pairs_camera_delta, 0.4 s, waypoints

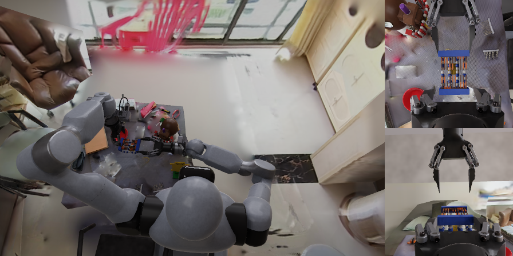R -277 91 1171, -100 -7 3, 8 -85 52, 71. L -354 57 1131, -1 51 86, -8 86 -51, 77. Camera 1291, 1 -52 -86

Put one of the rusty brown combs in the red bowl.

R: rotation rx=+0.0 ry=-0.1 rz=+0.0 grip=-16 | L: position x=+0 y=+17 z=+25 rotation rx=-0.5 ry=+0.2 rz=-0.2 grip=+1
